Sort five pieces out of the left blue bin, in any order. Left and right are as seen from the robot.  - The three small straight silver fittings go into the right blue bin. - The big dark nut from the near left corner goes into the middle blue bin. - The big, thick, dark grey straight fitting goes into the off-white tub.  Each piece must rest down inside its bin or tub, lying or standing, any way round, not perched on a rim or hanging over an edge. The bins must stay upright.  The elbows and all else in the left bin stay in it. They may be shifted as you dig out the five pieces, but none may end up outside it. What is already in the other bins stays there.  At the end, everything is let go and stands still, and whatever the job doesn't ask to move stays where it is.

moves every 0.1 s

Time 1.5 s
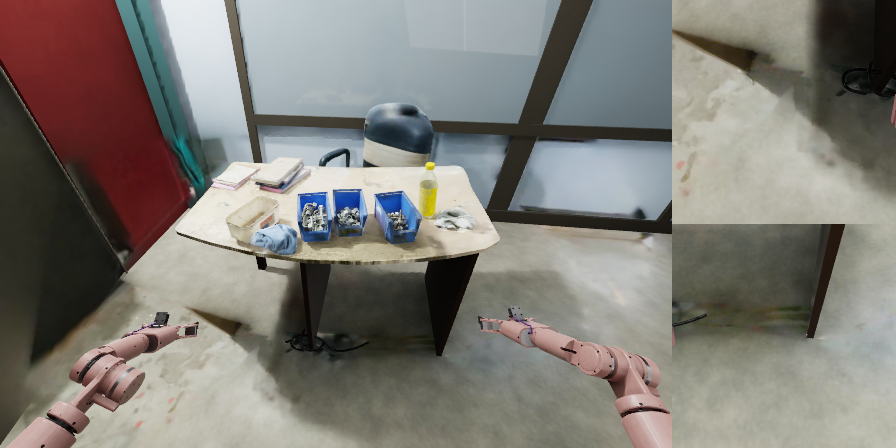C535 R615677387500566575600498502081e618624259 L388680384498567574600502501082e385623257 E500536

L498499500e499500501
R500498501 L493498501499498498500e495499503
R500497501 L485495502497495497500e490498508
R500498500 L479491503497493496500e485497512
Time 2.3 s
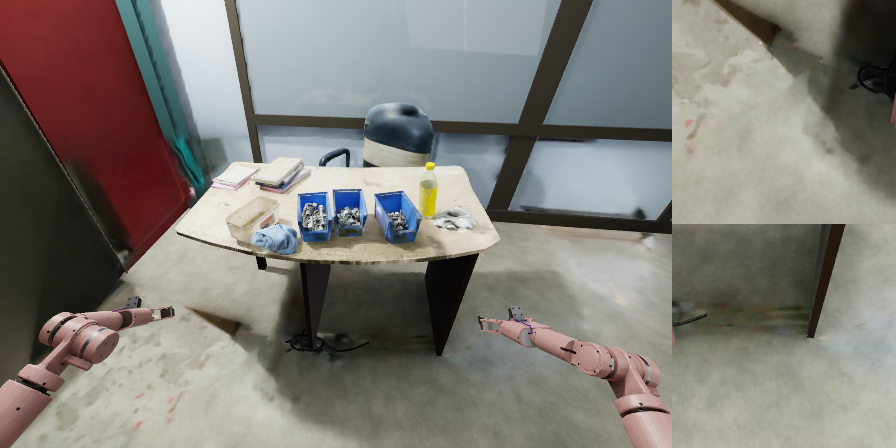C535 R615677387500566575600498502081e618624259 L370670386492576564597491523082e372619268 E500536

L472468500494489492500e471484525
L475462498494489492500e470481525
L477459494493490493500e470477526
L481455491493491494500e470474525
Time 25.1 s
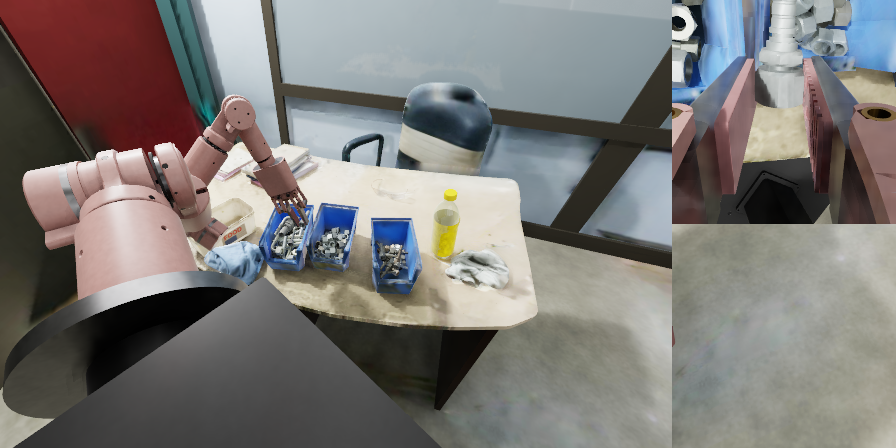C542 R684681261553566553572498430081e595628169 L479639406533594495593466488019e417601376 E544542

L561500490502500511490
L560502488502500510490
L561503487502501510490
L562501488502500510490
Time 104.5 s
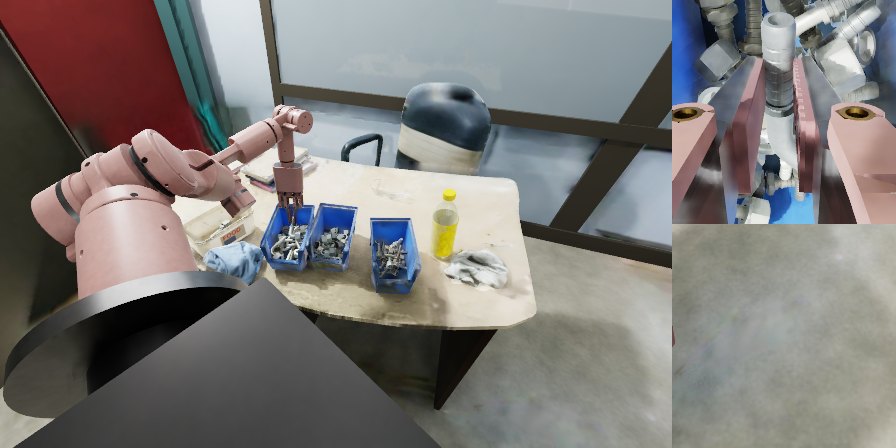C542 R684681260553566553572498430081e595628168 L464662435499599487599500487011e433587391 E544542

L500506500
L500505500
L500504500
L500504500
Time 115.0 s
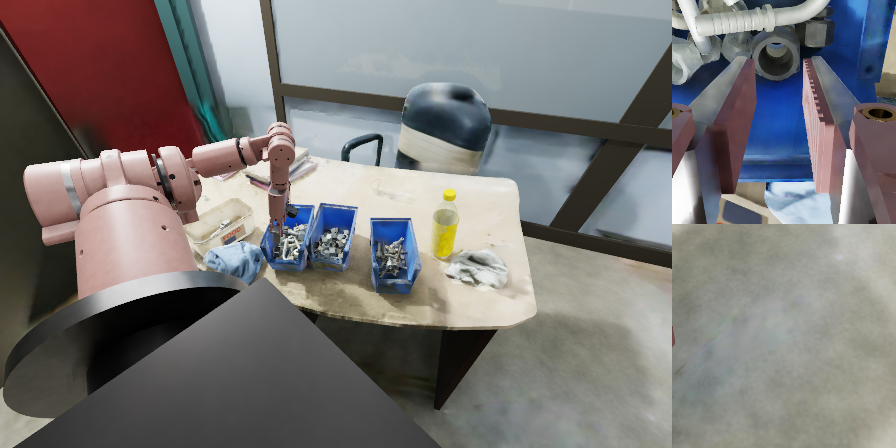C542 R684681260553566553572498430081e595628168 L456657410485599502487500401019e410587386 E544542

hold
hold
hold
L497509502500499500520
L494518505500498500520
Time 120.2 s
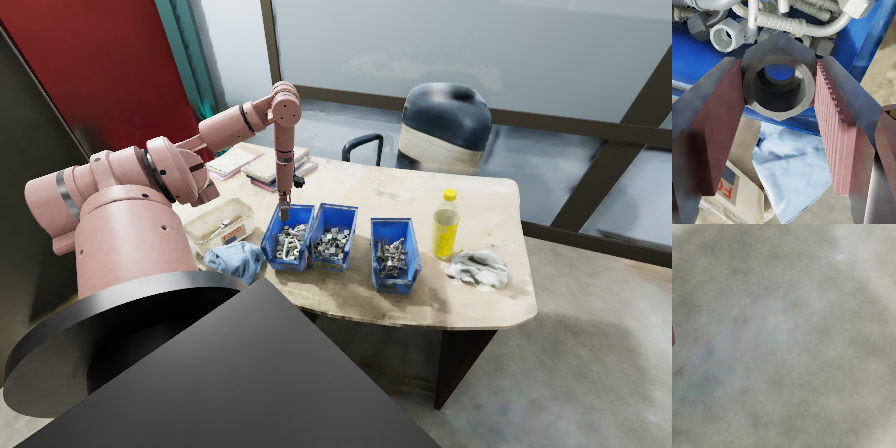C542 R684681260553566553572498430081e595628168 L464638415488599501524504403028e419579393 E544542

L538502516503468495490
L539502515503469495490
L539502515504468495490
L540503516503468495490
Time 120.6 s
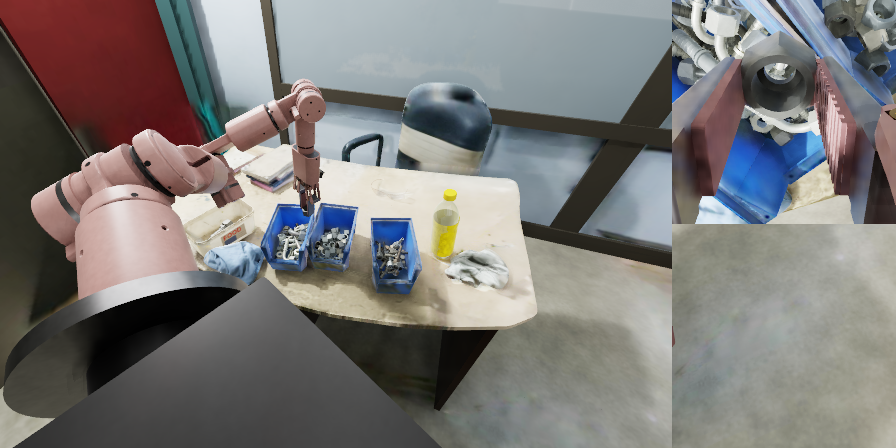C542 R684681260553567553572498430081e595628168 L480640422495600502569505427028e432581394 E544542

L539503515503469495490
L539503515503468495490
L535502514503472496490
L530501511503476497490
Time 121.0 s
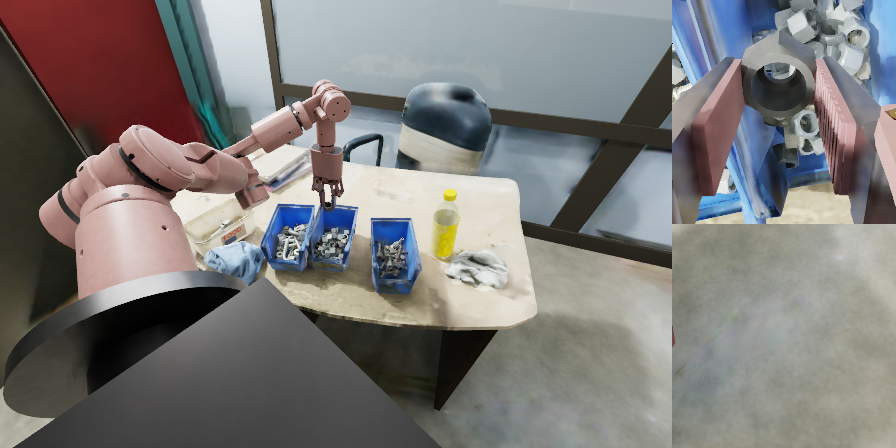C542 R684681260553567553572498430081e595628168 L496641429500600506594502466028e445582393 E544542

L521501507502484497490
L513501505501490498490
L506501503500495499490
hold
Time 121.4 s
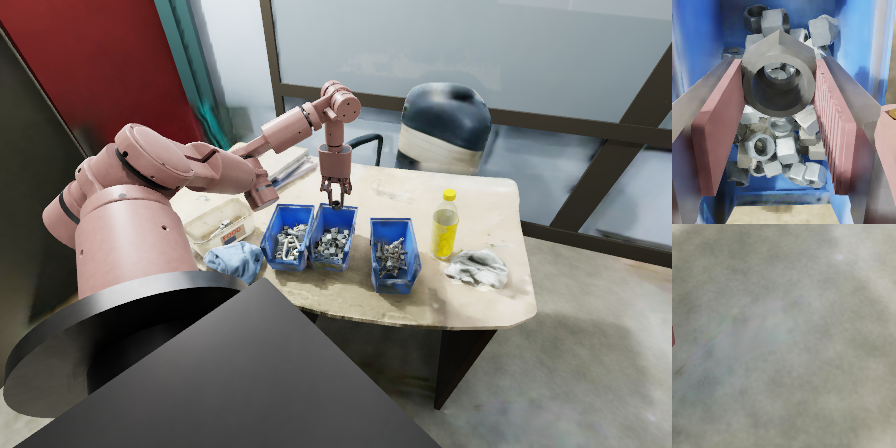C542 R684681260553567553572498430081e595628168 L501641430502600507598500479028e449583393 E544542

hold
hold
L499511503
L499523505500499501490
L498534506500498501490
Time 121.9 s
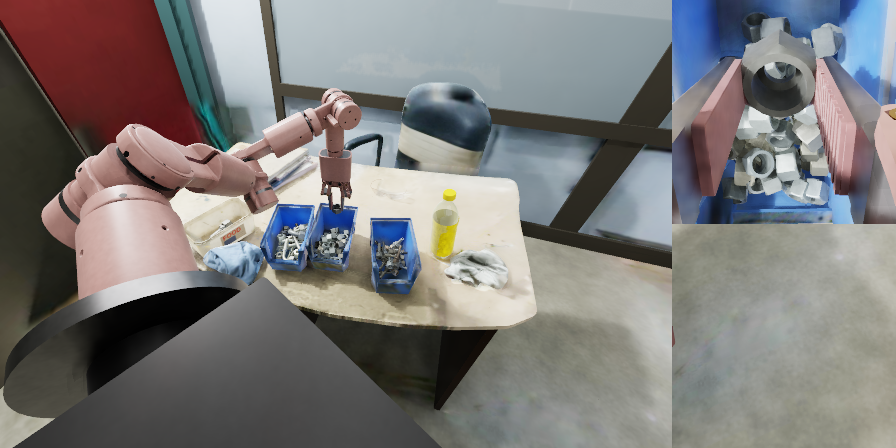C542 R684681260553567553572498430081e595628168 L501648432502600508598500480028e449584392 E544542

L498542507
L497534504
L498523501
L500511500
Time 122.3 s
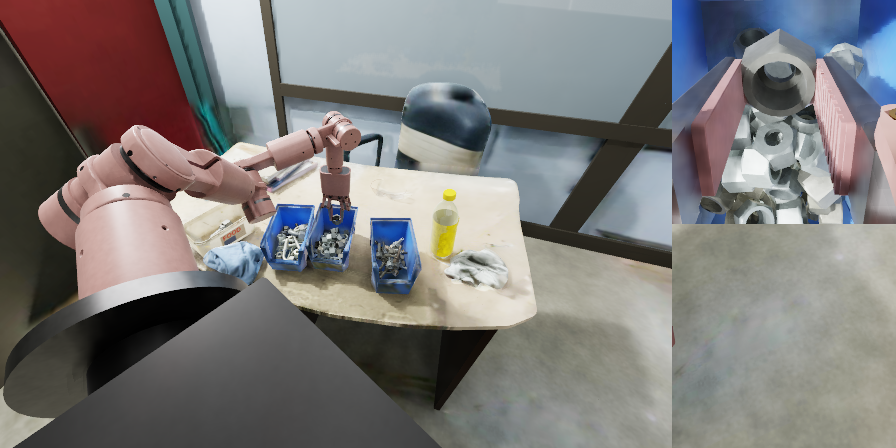C542 R684681260553567553572498430081e595628168 L500660434501600507598500480028e449589390 E544542

L500503499
hold
hold
L500504501
L499508501
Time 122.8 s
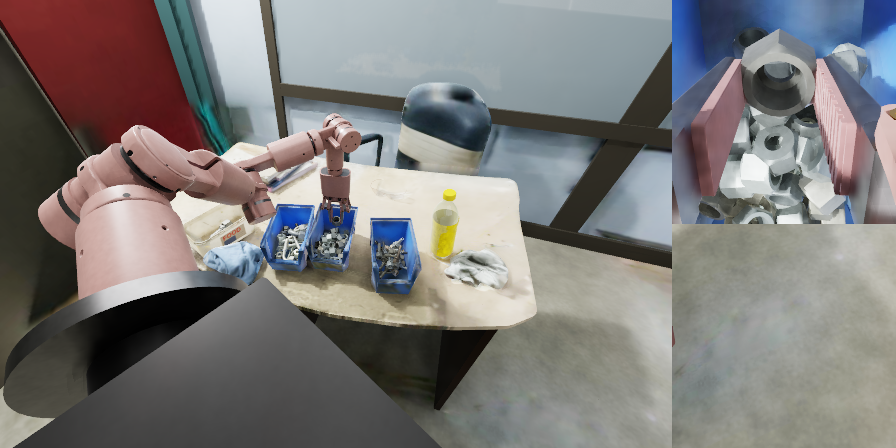C542 R684681260553567553572498430081e595628168 L500662434501600507598500480028e449589389 E544542

L500508500
L500508500
L500507500
L500506500
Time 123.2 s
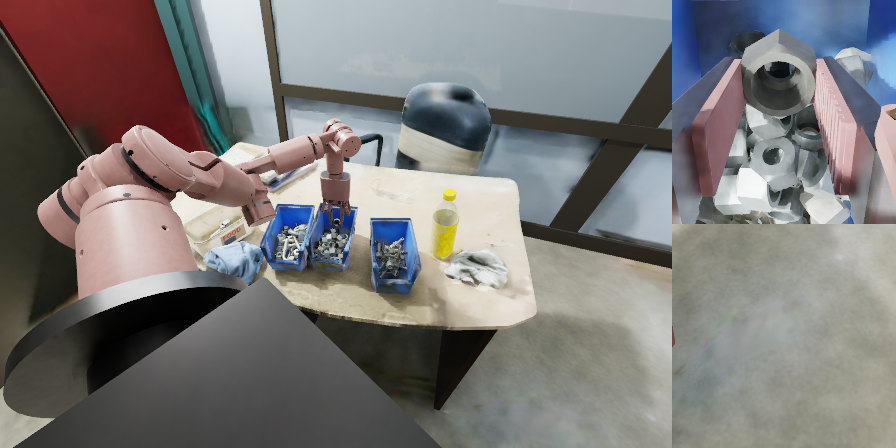C542 R684681260553567553572498430081e595628168 L500665434501600507598500480028e449590389 E544542

L500505500
L500505500
L500504500
L500504500
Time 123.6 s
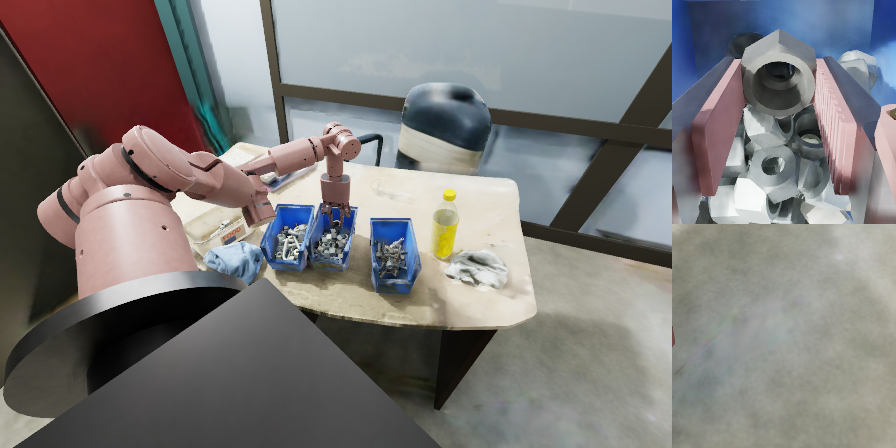C542 R684681260553567553572498430081e595628168 L500667435501600507598500480028e449591388 E544542

hold
hold
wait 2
L500500500500499500514
L500500500500499500510
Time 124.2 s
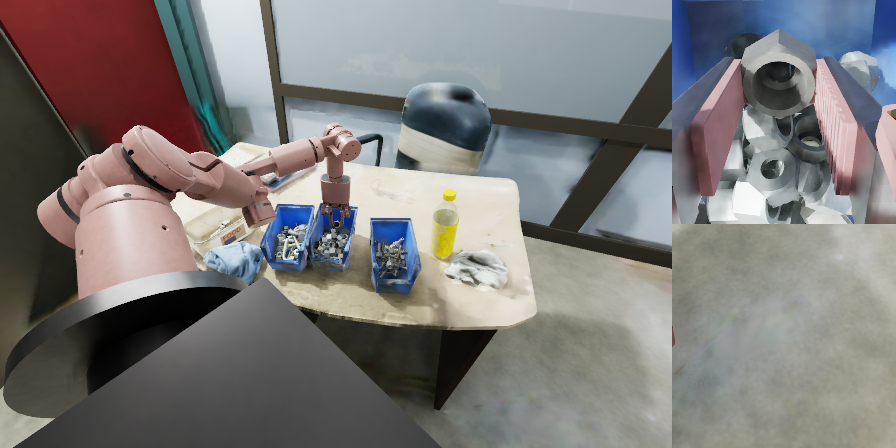C542 R684681260553567553572498430081e595628168 L500667435501600507598500480033e449591388 E544542

L500499500500500500508
hold
hold
hold
L500490499
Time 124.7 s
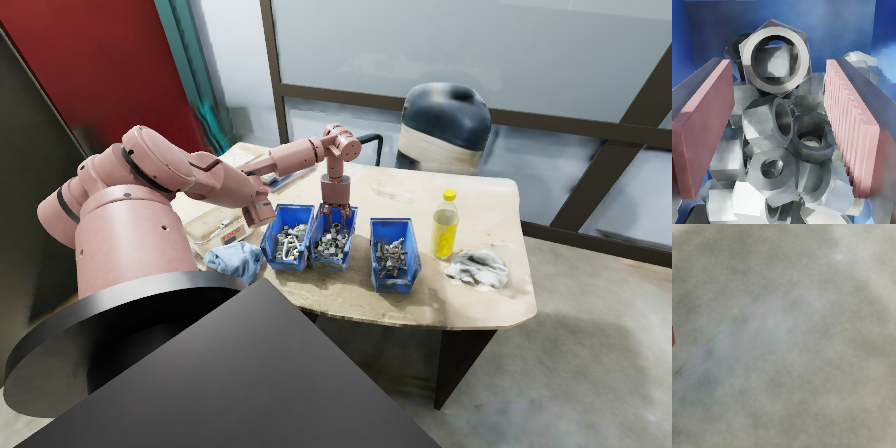C542 R684681260553567553572498430081e595628168 L500667434501600507598500480037e449590389 E544542

L499479498
L500465499
L500455498
L500447498504500499500
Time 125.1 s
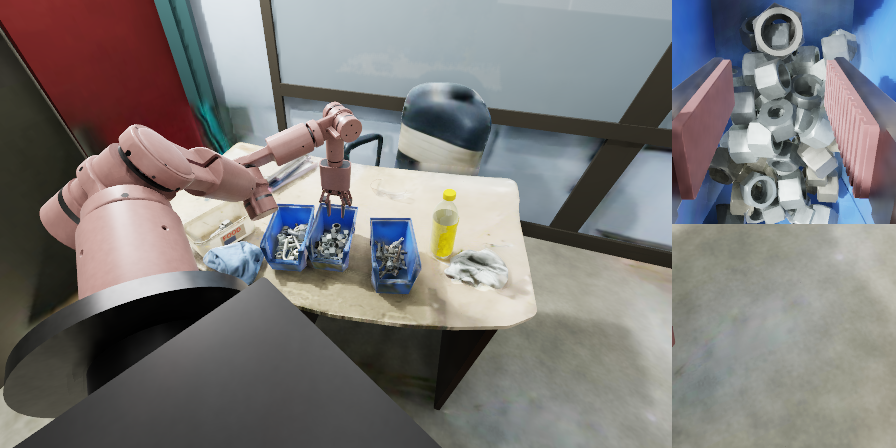C542 R684681260553567553572498430081e595628168 L500651433501600508598501480037e449586391 E544542

L500443498507499499500
L501450498507500498500
L502456499508500498500
L500468499506500499500
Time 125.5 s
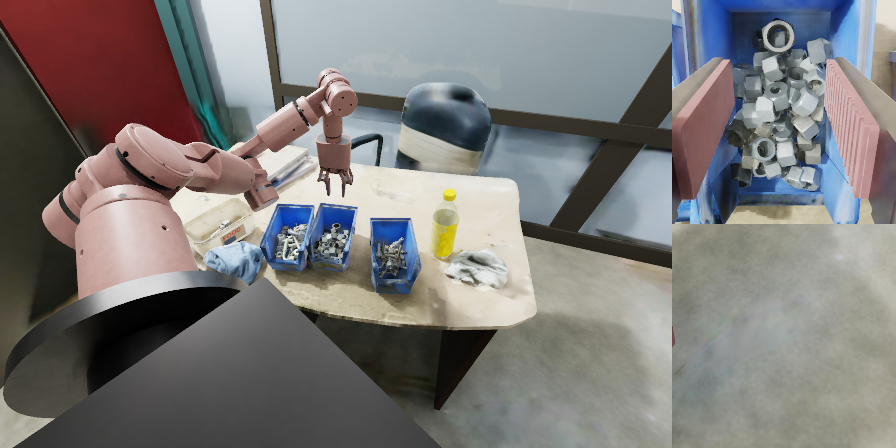C542 R684681260553567553572498430081e595628168 L501630431504598518598500481037e449583393 E544542

L501479499504500499500
L501490500
L500498500
hold
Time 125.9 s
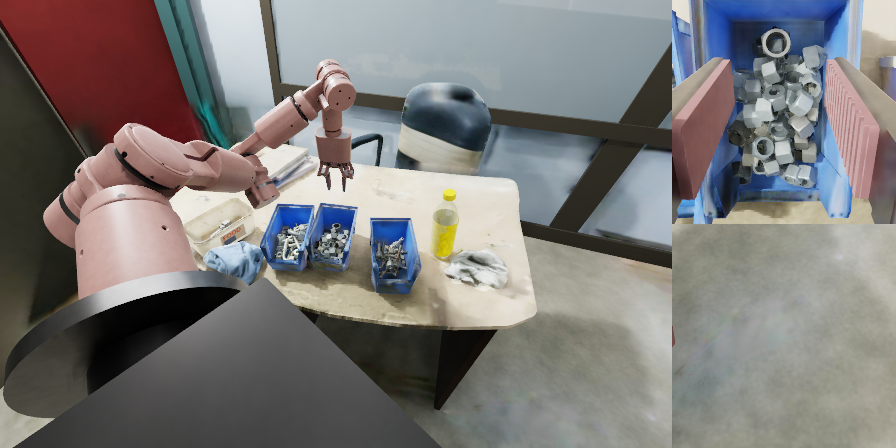C542 R684681260553567553572498430081e595628168 L501627431504598521598500481037e449581393 E544542

hold
hold
hold
hold
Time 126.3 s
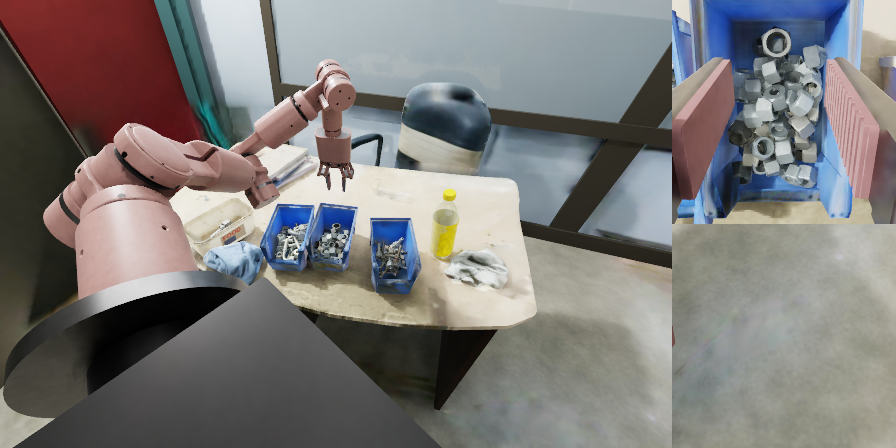C542 R684681260553567553572498430081e595628168 L501627431504598521598500481037e449582393 E544542

hold
hold
hold
hold
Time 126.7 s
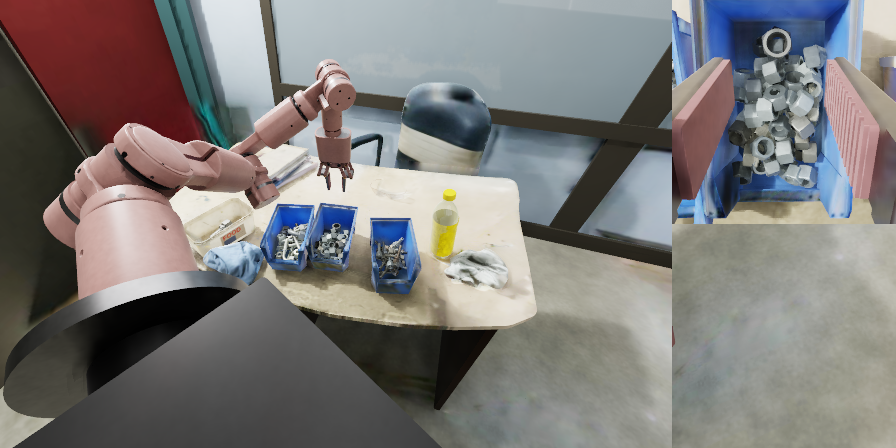C542 R684681260553567553572498430081e595628168 L501627431504598521598500481037e449581393 E544542

hold
hold
hold
hold
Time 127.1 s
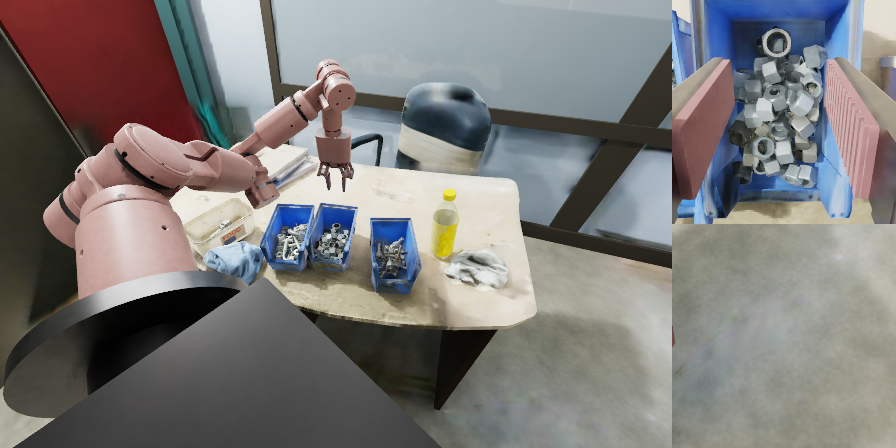C542 R684681260553567553572498430081e595628168 L501627431504598521598500481037e449581393 E544542

done
